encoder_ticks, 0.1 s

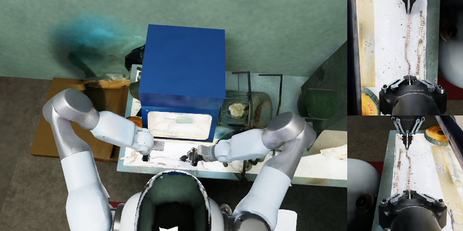R joints -149 -61 54 100 64 14 -1, 319 -30 12, 1 64 -77, 100 -1 0, 5. L joints -38 -64 117 -110 -72 38 0, 316 140 18, 0 0 -100, -100 1 0, 5. Camera 17 8 1299, 39 1 -92, 7 -100 2
352,1351,2668,3189,2778,2207,2041,5,1616,1324,3377,798,1228,2477,2046,5

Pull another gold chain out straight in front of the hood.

350,1351,2668,3190,2779,2208,2041,2,1616,1324,3377,798,1228,2477,2046,1
